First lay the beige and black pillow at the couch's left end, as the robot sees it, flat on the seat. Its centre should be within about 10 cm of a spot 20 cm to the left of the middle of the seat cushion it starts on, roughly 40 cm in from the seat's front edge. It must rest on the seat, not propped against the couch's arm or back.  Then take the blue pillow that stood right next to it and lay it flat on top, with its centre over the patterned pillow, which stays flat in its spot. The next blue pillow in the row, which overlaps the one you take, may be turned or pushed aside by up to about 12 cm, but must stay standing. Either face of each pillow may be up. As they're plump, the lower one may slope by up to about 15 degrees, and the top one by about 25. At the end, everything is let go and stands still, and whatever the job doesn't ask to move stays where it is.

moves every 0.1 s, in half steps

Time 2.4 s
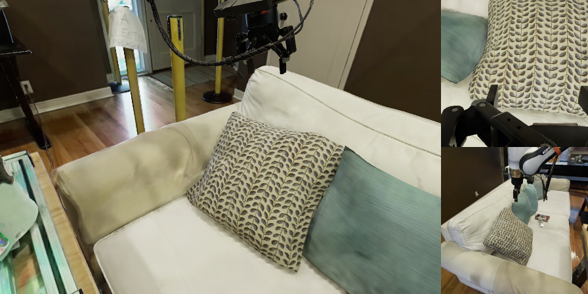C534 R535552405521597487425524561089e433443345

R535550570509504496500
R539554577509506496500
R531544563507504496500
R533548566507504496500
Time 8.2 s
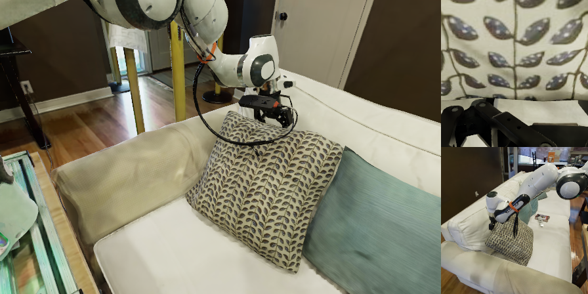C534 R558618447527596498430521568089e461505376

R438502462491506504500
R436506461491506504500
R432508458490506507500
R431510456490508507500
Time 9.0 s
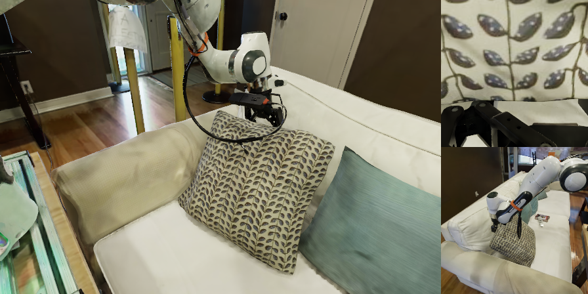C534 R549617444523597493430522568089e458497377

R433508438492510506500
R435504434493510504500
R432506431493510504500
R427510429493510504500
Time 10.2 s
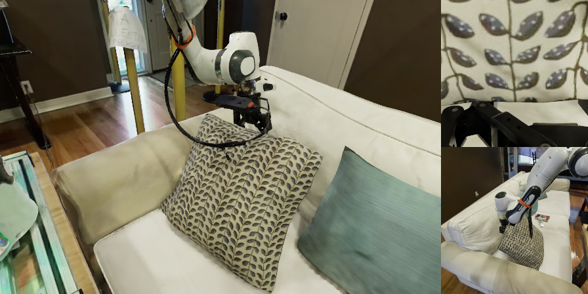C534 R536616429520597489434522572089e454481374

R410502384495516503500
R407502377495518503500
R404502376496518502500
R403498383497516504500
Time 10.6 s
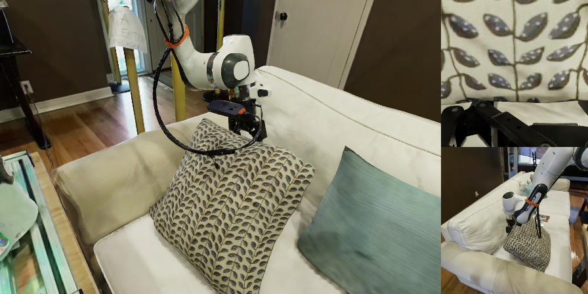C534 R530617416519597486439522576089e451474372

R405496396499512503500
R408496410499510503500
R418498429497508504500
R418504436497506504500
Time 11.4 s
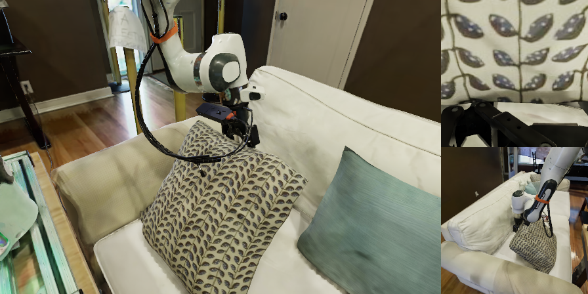C534 R524614406519597487443522579089e448466368

R421516441494502505500
R421518441495502507500
R419520442495502507500
R421520446495502507500
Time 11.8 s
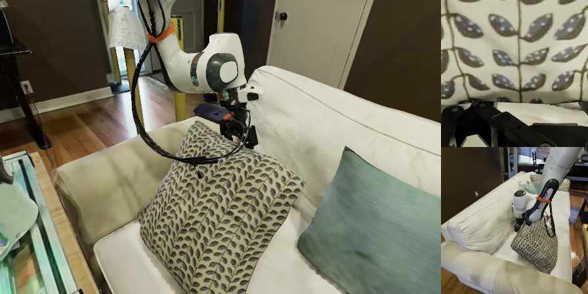C534 R522614404520597487443522579089e447465368

R426522450495502507500
R429522453495502507500
R431520456495502507500
R434520457496502504500
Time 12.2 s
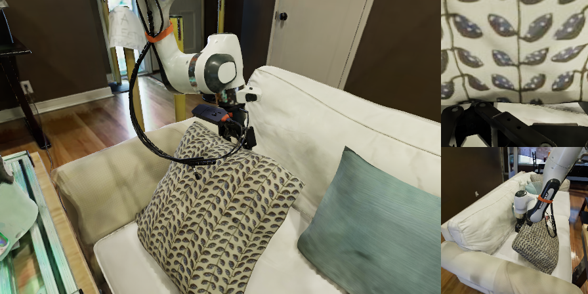C534 R521614403519597487443522579089e447464367

R436518458496502504500
R437518460496502504500
R438518462496502506500
R440516461496502506500
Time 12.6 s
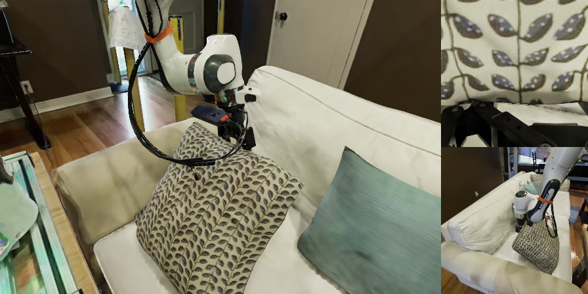C534 R521614402519597486443522579089e447464368

R441516463496502506500
R441516463496502506500
R441516463496502506500
R441516463496502506500
R442514464496502506500
R444514463496502506500
R444514463496502506500
R444514463496502506500
R444514463496502506500
R444514463496502506500
R444514463496502504500
R444514465496502504500
R444514465496502504500
R446514464496502504500
R446514464497502504500
R446512464
R447512466
R447512466
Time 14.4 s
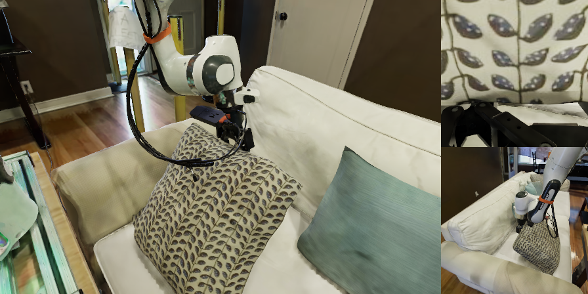C534 R520615402519597486443523579089e446464368

R450512467
R450510467
R452510466
R453510468
R453510468
R453510468
R453510468
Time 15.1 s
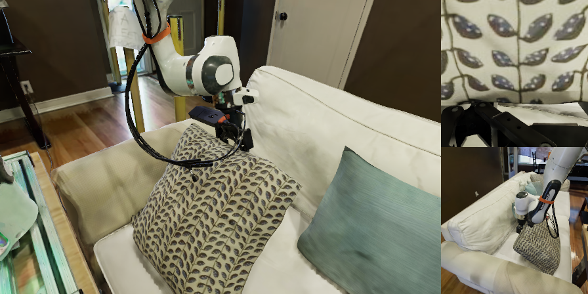C534 R519615401519597486443523579089e446464368

R453510468498502505500
R453510470498502505500
R454510471498502505500
R457510472498502505500
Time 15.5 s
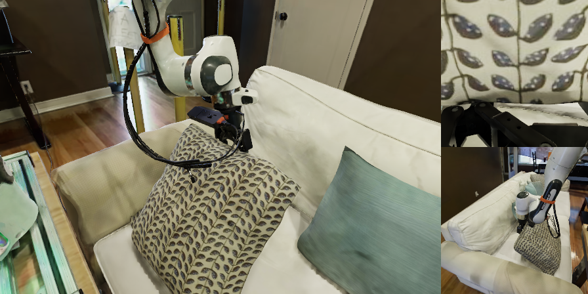C534 R518615400519597486443523579089e446464367

R459510476498502505500
R462510479
R468508480
R472508485
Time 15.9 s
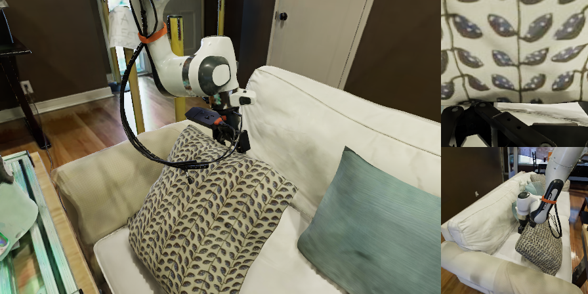C534 R516615399518597485443523579089e446463367

R473508487
R476508488
R479508488
R479508490
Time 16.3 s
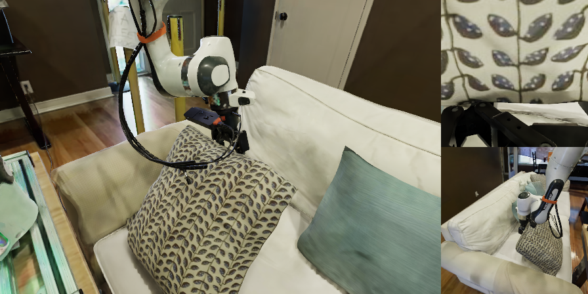C534 R516615399518597485443523579089e446463367

R481508489
R481508489
R482508491
R482508491
R482508491
R506516508502500499500
R529524526505498497500
R538528530507498496500
R555542546509494496500
R571552556508492494500
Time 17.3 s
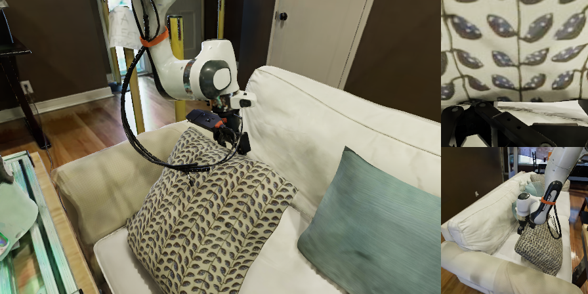C534 R518618401519597488443521579089e448465368

R566548552508492494500
R570554554508490494500
R568554555508488494500
R567554554507486496500
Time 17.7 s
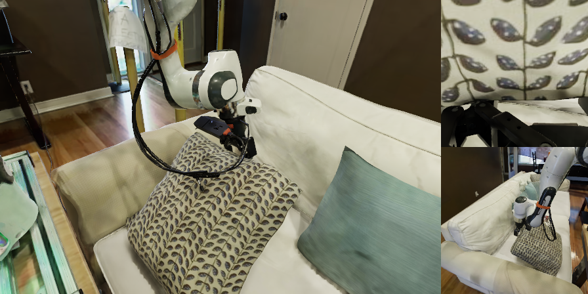C534 R524624406521597491442520579089e452473370

R561552550507486496500
R555548546507486496500
R547542544507488496500
R540538540505490497500
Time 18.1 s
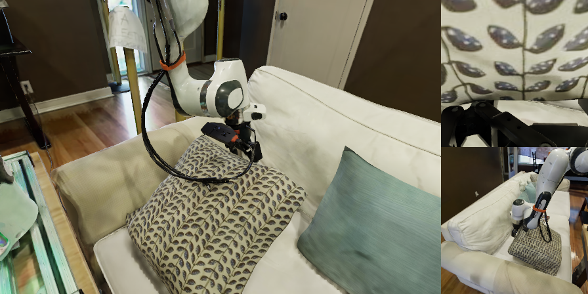C534 R529630410522597493440519577089e456479371

R534532537505490497500
R530528534504490498500
R528526533504490498500
R527526531504490498500
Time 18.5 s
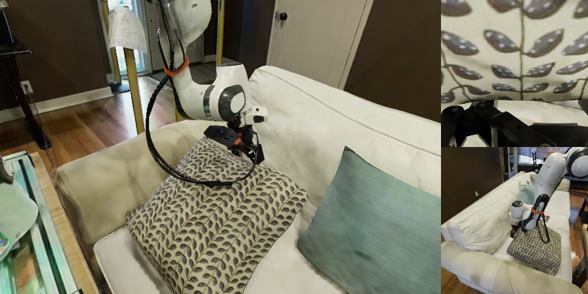C534 R531633412523597494439519576089e457483372

R527524531505490497500
R523520529505492497500
R522514525504492498500
R518510522504492498500
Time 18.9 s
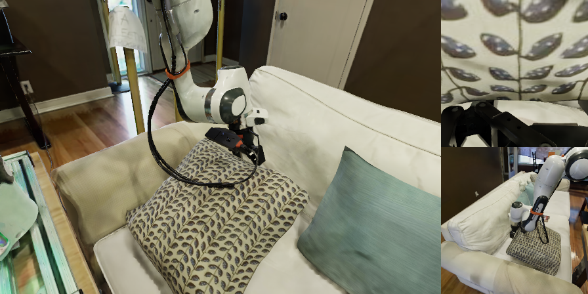C534 R532634413524597495438519576089e458485372

R518508522504492498500
R517508521504492498500
R517508521504492498500
R516506519502494499500
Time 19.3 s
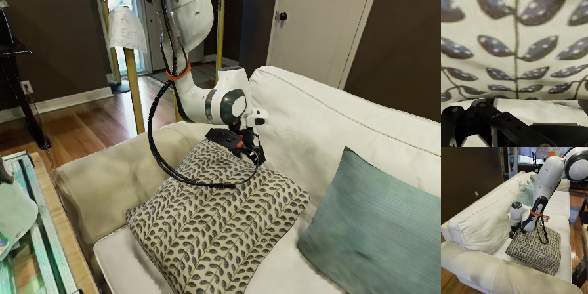C534 R532635414524597496437519575089e458486372

R514502515
R511500508
R506498504
hold
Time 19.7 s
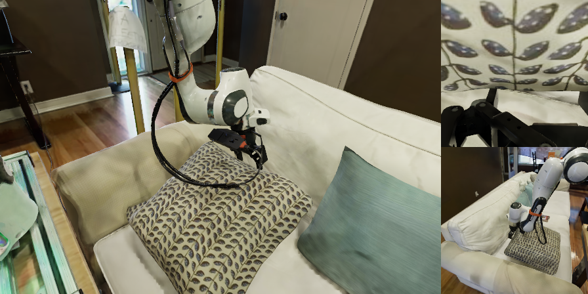C534 R535636416525597497435519574089e459488372

R498498496
R497498495
R496498496
R496498496
R496498496
R496498496
R496498496
R496498496
R513500509
R530500525
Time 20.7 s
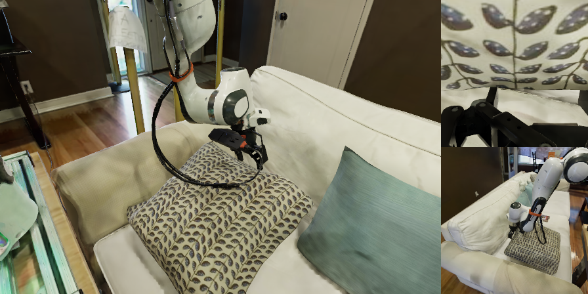C534 R535635416524597496436519574089e459488372

R545486536
R556474548
R559452546503502496500
R559434542504506494500
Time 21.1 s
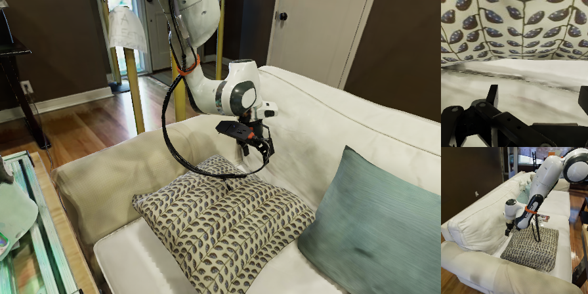C534 R540631420524597495436519575089e460488372

R557420525507518487500
R554408509507530483500
R553404485510548475500
R548404471510560470500
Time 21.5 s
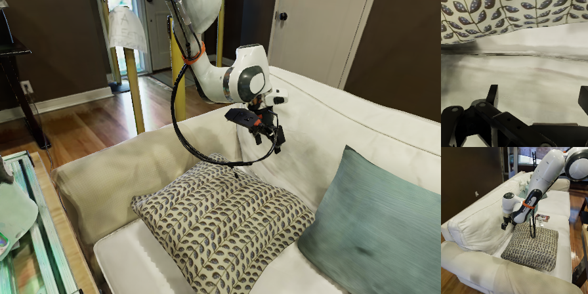C534 R550619421531595495450521584089e457484372

R540404464512568465500
R537406463515572463500
R537406463516572461500
R539406462518572460500
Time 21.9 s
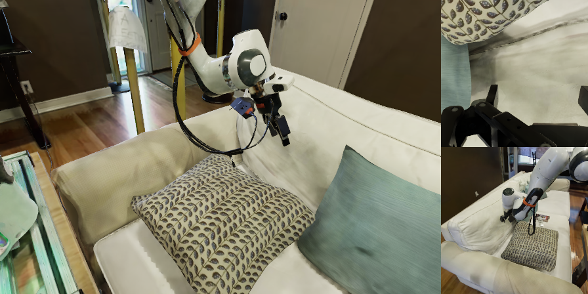C534 R557607415541590486482523596089e450480377

R546410459518572460500
R551412454518572460500
R561422447516570461500
R572430444516570461500
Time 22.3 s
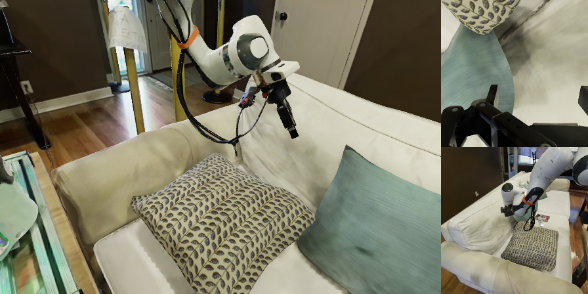C534 R565593405551582474525514596089e442479383

R583440443513568460500
R595444443513568460500
R601444447512566458500
R605444452512566456500
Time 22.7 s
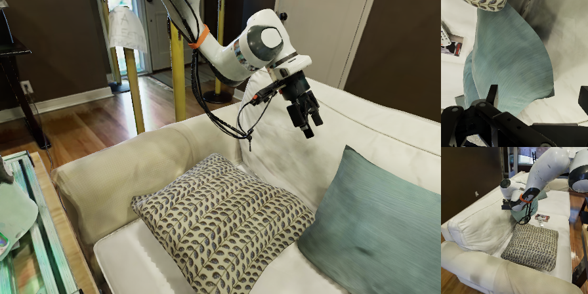C534 R574586394551577462556504583089e441482385

R582460477508546467500
R558478500504524476500
R537492515503510483500
R525494519503504487500
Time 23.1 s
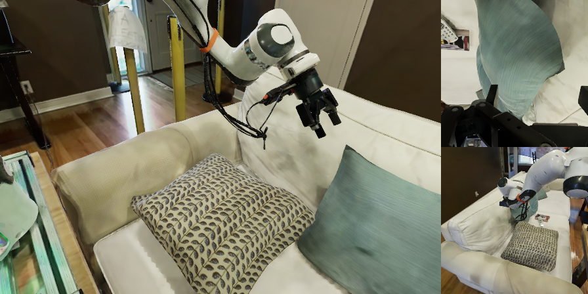C534 R582582389551572454570496571089e444489386

R521492519502502490500
R521488519502502490500
R517490516501500493500
R512494510
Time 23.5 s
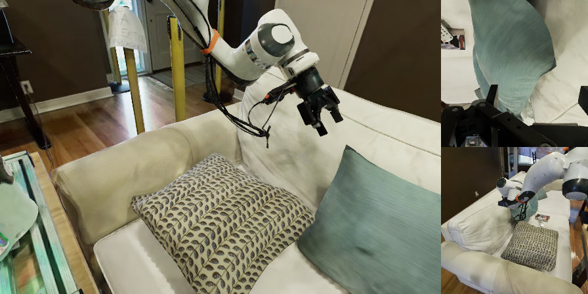C534 R584581391554571454570492571089e444490386

R506498504
hold
hold
hold
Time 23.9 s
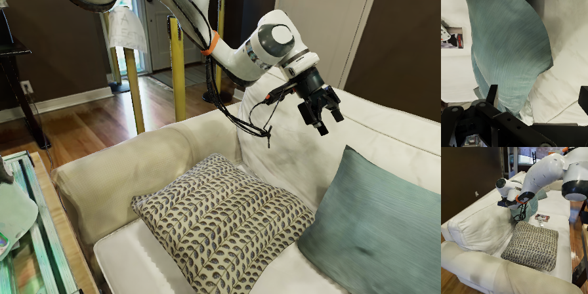C534 R584581391554570454570492571089e445491386

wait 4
R516516510498498501500
R533532517499494503500
R546548511499494503500
R552558501497492504500
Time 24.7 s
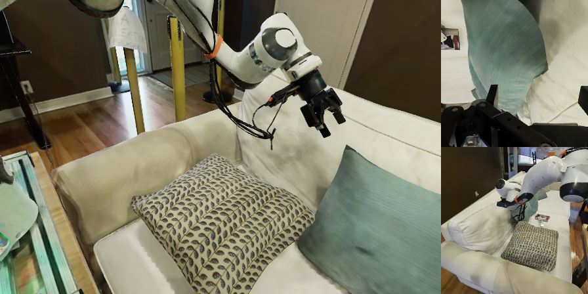C534 R588584392554570454570492571089e448495385

R549560486496494502500
R545560478496494502500
R541558475498494501500
R539556476499494503500
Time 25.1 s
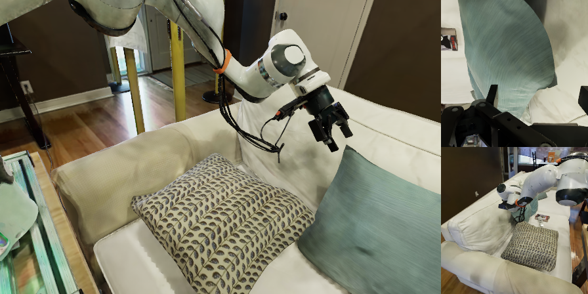C534 R593592387554570453570494571089e454502382

R541554479501494502500
R540550482503492501500
R538546487503492501500
R533542490503492501500
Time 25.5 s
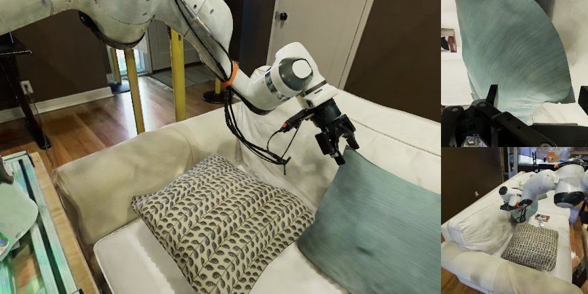C534 R597598382554570453571494571089e458507379

R530536496503492501500
R522526504503492501500
R519522506503492501500
R517520507501492502500
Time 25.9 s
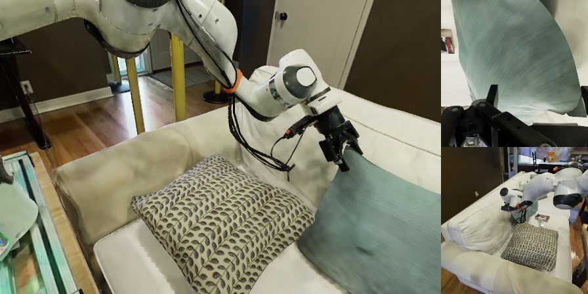C534 R600602380554570453571494571089e461511377

R516522505501492502500
R517522503501492502500
R516524501501492502500
R516522501501492502500
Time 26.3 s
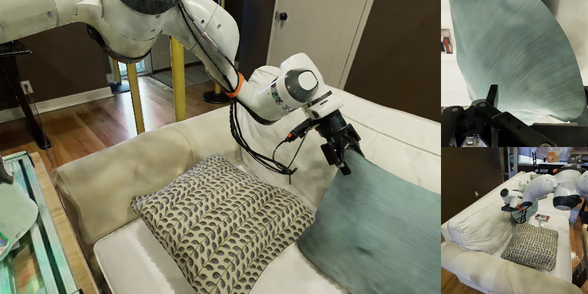C534 R602604379554569453570494571089e462513375

R513518504503492501500
R510514506504494503500
R507514505504494503500
R505512506502494504500
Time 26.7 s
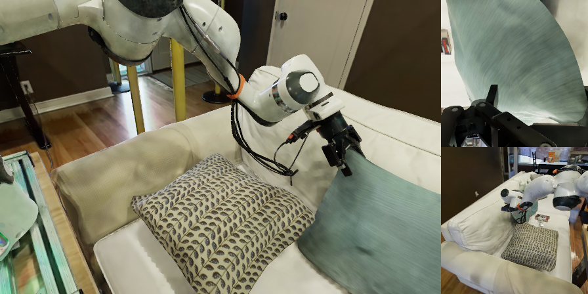C534 R603604379554570453570493571089e463514375

R505512506501494502500
R505512506501494502500
R504510504501494502500
R502508504
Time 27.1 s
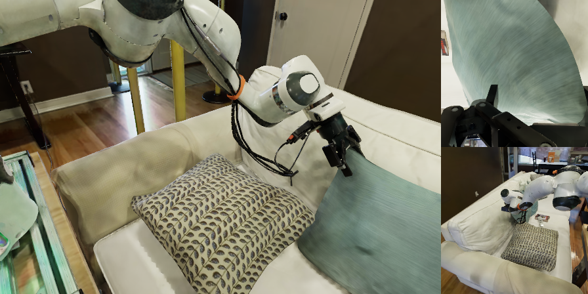C534 R603605379555570454569493572089e463515374

R500506500
R500504500
hold
hold
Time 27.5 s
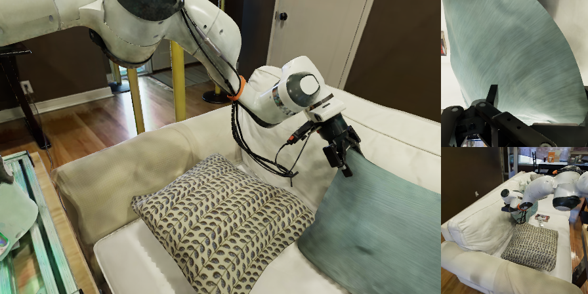C534 R603606380555570455568493573089e463515374

R499502498500500500460
R499502498500500500460
R498502496500500500460
R497502495498502501460
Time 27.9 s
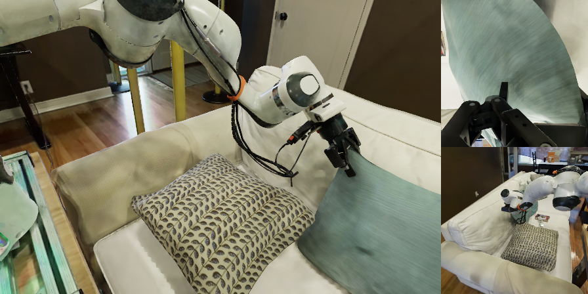C534 R603606380555570455568493573066e463515374

R497502495500502500460
R499502498500500500460
R500502500502500499460
R500502500502500499460
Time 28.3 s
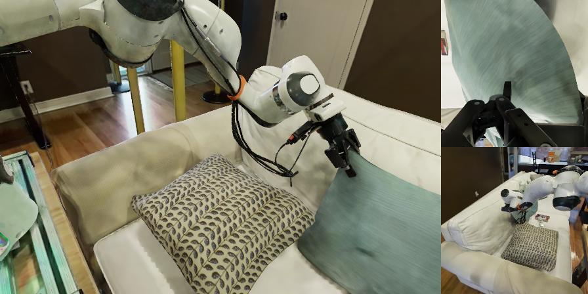C534 R603606379555570454568494573062e463515374

R500502500502500499460
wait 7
R501502502
R502502504
R502504504
R502504504
R502504504
R502504504
R502504504
R502504504
R502504504
R502504504
R511482499
R520458495
R527436491
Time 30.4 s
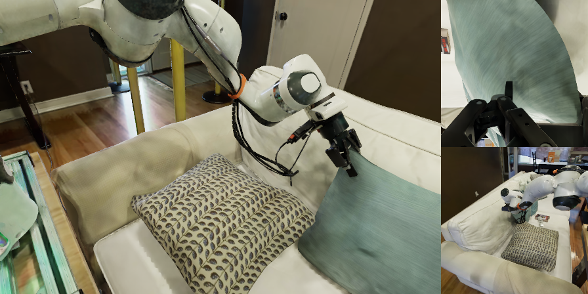C534 R603604378553571454569495572058e464514374

R533418490
R534396492507498496460
R530380498508496498460
R522360504512494501460
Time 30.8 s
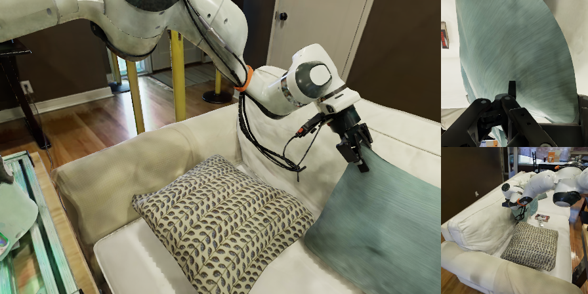C534 R607598375553572455569493572053e465511372

R513350509514494502460
R501338515520496504460
R489336519522496504490
R469340522526496512490
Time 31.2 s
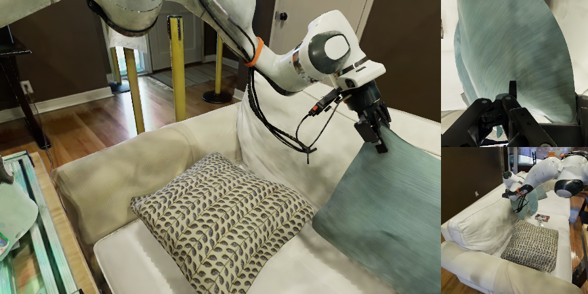C534 R611579374553576462568489572051e465498369

R452344524529498517490
R432348525530496525490
R420348523529496530490
R410352516529494535490
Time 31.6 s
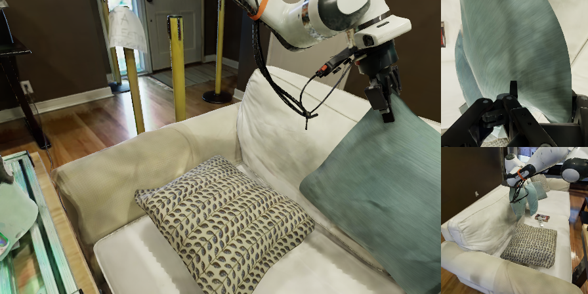C534 R606559377546585474568486572049e462482364

R406356514527494536490
R402364509522488536460
R398370506519482533460
R391380501512472532460
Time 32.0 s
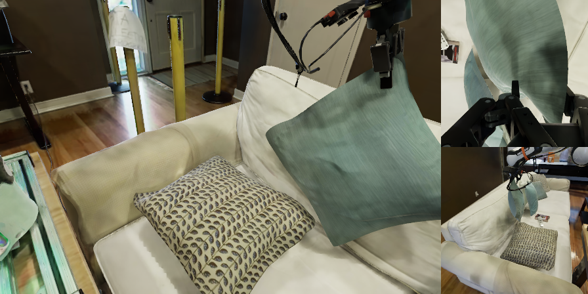C534 R596540378532594486565489575046e458468357

R386386497505464531460
R380392493502458530460
R376396493499456530490
R375404487496454529490
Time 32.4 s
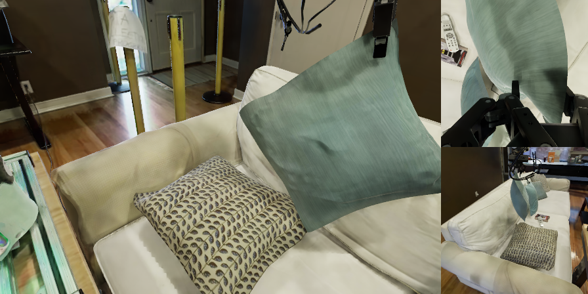C534 R583526378521597493549496587046e453458352

R375410478496454527490
R378426463494454523490
R385440448491454518490
R406460451491466513490
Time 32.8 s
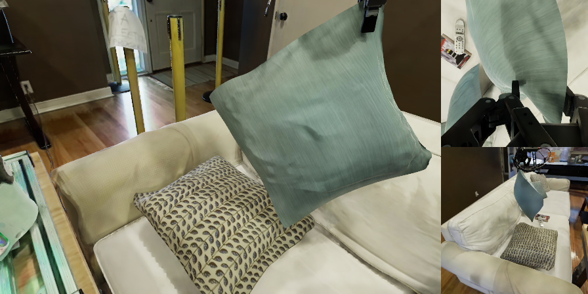C534 R571516375513599496527501596046e446450346

R406472442490466512490
R401480438491464509490
R410486442490470507490
R406484438492466506490
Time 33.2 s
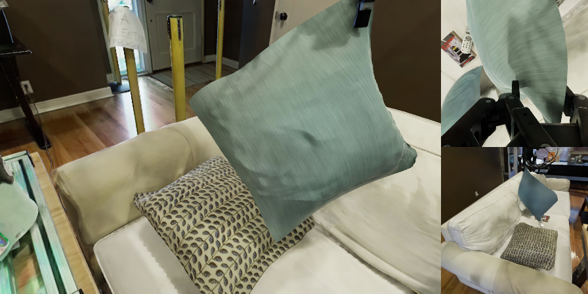C534 R562514368509599495509504599046e439444341

R402482435491462504490
R416484444493468504490
R412484441492466502490
R409484438492462502490
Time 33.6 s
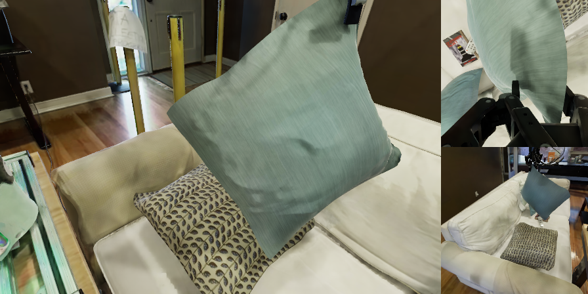C534 R553512361507600494491506599046e431439334

R419486446492466502490
R416486444494466501490
R419486446494466501490
R424488446494468501490
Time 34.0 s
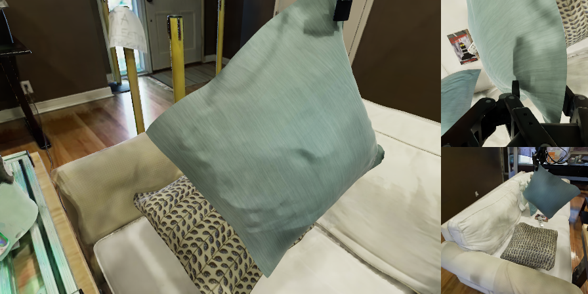C534 R544510354506600494473508596046e424435328

R439492459494476501490
R445492463493480499490
R449494465493482499490
R453494468493484499490
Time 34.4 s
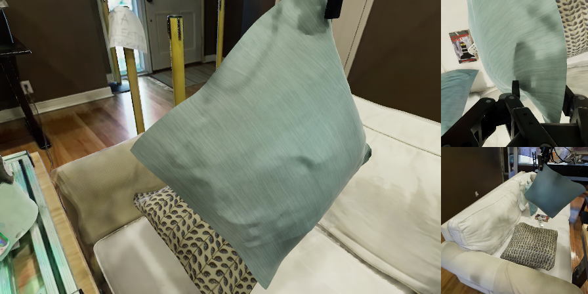C534 R539509350506600494464508593046e419434324

R455494469495486498490
R461494471495488498490
R463494471495488498490
R466494472493490499490
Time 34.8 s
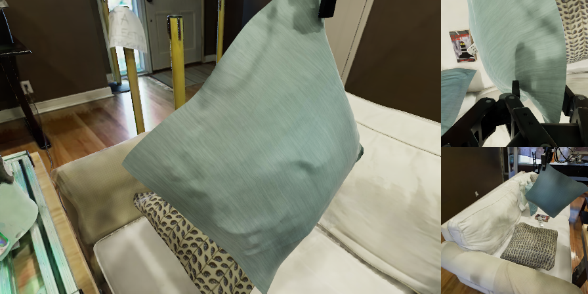C534 R535509347506600494457508590046e416433321

R467496474493490499490
R468496476493492499490
R471496479495494498490
R475496481495496498490
